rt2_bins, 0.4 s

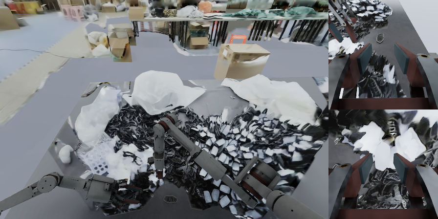R 496 18 40, 0 0 -100, 100 -3 0, 39. L 370 113 88, 2 -87 -49, -100 -2 1, 42. Base. Camera 113 0 785, 76 0 -65, 1 -100 1

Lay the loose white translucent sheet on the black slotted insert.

0 129 128 126 128 128 128 123 128 128 128 128 128 128 113 128 128 128
